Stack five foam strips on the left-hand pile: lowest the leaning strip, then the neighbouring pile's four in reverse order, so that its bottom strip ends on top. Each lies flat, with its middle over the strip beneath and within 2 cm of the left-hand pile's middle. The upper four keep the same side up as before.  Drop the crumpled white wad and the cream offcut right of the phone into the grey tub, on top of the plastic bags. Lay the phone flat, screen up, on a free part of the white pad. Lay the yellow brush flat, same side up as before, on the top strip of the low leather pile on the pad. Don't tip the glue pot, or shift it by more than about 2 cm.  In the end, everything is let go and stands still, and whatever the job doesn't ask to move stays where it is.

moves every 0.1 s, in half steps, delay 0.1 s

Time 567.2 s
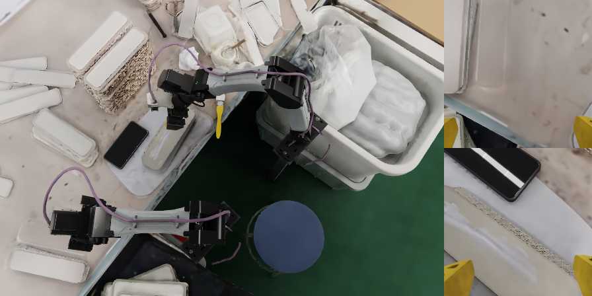C574 R455785364446584491494507600075 L400763274449586508517501599090

R591496565509626482492
R605500563507626478495
R613502562504628478493
R616500559504626478495
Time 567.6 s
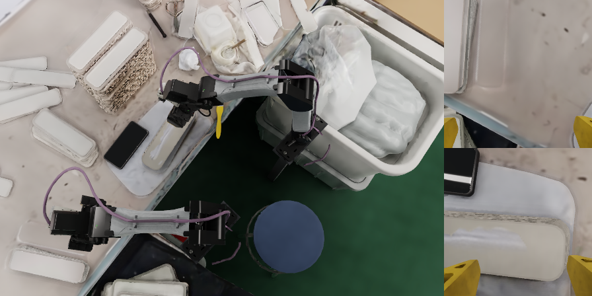C574 R463785368454588514540507591066 L400763274449586508517501599090

R617494554503624480493
R615484553503624482495
R612480551504622485492
R616484549501620486495
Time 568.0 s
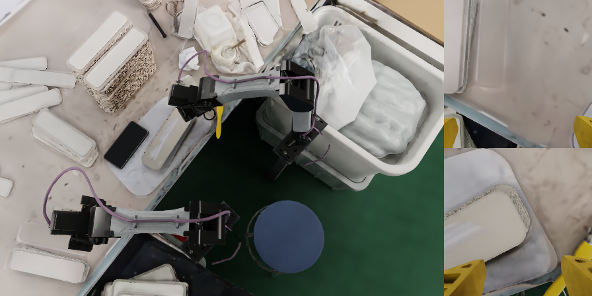C574 R478786372480594527587504550056 L400763274449586508517501599090

R615506553505602486500
R613524559507584488500
R597548554511554488500
R581560548514532491500
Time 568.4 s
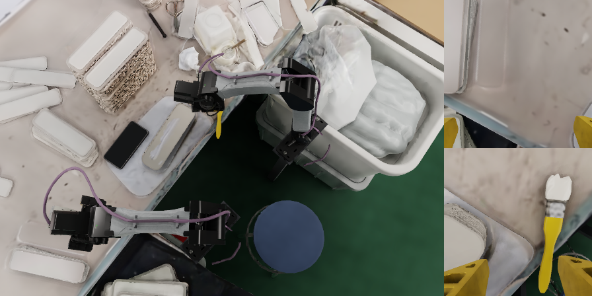C574 R491789376497596526600501505053 L400763274449586508517501599090

R547558537516516495500
R523554532516508499500
R509528532517506500500
R510516530517504498500
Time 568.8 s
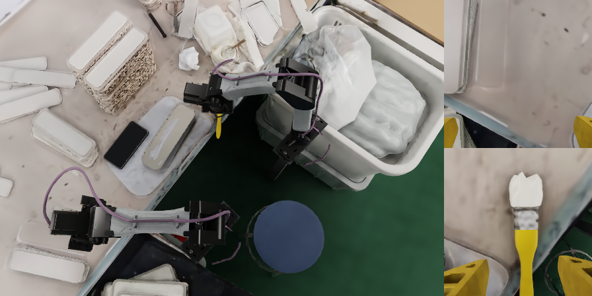C574 R497799378501597526600500497053 L400763274449586508517501599090

R515508526515504494500
R524508525516504489500
R529508524515504486500
R532508524514504485500
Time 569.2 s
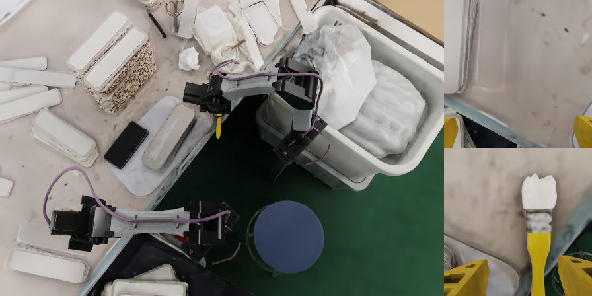C574 R495800378497596526600504497053 L400763274449586508517501599090

R532508524514504485500
R532510524514504485500
R532508524514504485500
R532508524514504485500
R532508524514504485500
R532508524514504485500
R532508524514504485500
R530508523514504485500
R526504519514504488500
R518500516512502491500
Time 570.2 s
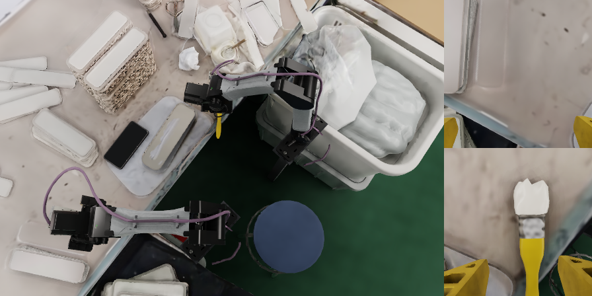C574 R497801379500596528600501496053 L400763274449586508517501599090

R512498514509502494500
R510496513508502496500
R509496512508502496500
R509498512508502496500
R510498510508502496500
R510498510508502496500
R509496512508502496500
R509496512508500496500
R509496512508500496500
R510510510508502496500
R511524508508504496500
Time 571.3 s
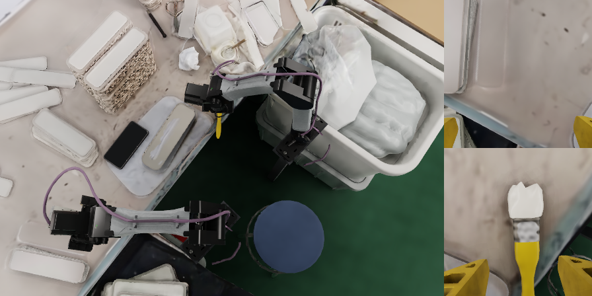C574 R498801380502596529600500496053 L400763274449586508517501599090

R511536508508504496500
R507538508508504499500
R500534510509502502500
R496528512510502503500
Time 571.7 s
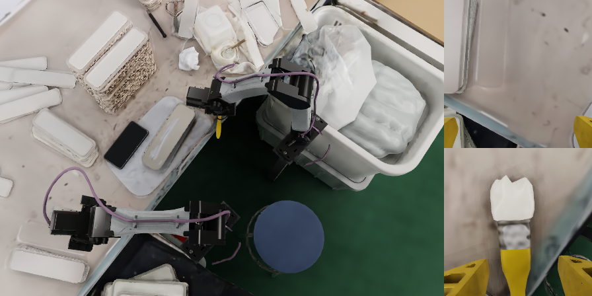C574 R501807379505596528600497494053 L400763274449586508517501599090

R497526510510500503500
R501526508510500503500
R503518510509500502495
R506518505506500499495
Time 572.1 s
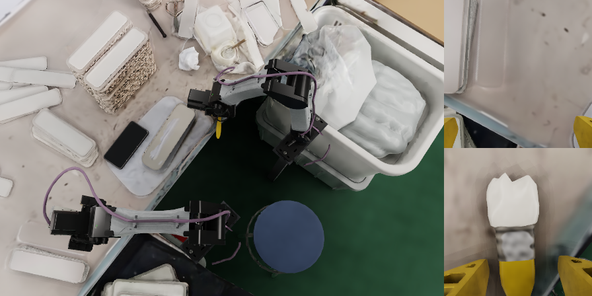C574 R500811380503595530600499494051 L400763274449586508517501599090

R510516503505500496488
R510516503504500495488
R512516501502500497488
R510516500501500496488
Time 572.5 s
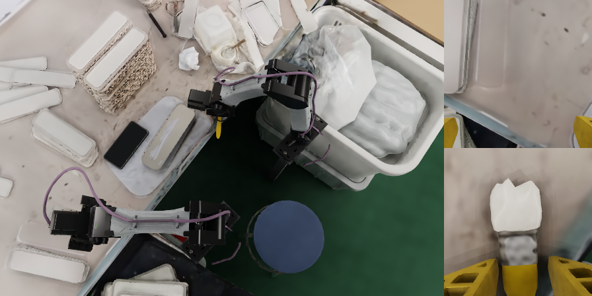C574 R500811381502595532600500494036 L400763274449586508517501599090

R510516497501500496488
R508516496500500497488
R508516496500500497488
R510516497500500497494
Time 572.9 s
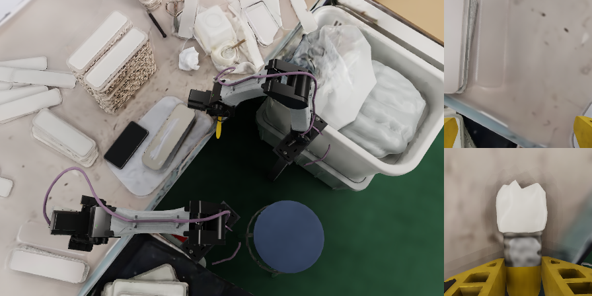C574 R500811381502594533600500494026 L400763274449586508517501599090

R510516497500500497494
R507470498500500497494
R504422498500500497504
R498386496500494497500
